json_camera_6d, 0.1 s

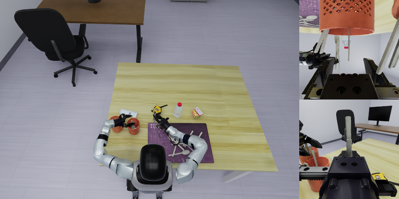R 35 106 1131, -69 -59 42, 73 -56 40, 9. L -118 138 1150, 87 -13 48, -40 -75 52, 56. Camera 1184, 1 -57 -82
{"right": {"position": [0.035, 0.106, 1.131], "rotation": [0.001, -0.585, -0.811, 0.727, -0.557, 0.402], "gripper": 0.009}, "left": {"position": [-0.118, 0.138, 1.150], "rotation": [-0.292, 0.647, 0.704, -0.403, -0.751, 0.523], "gripper": 0.056}}

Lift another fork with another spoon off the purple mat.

{"right": {"position": [0.029, 0.111, 1.126], "rotation": [0.001, -0.561, -0.828, 0.694, -0.595, 0.405], "gripper": 0.000}, "left": {"position": [-0.118, 0.138, 1.150], "rotation": [-0.293, 0.647, 0.704, -0.402, -0.751, 0.524], "gripper": 0.056}}
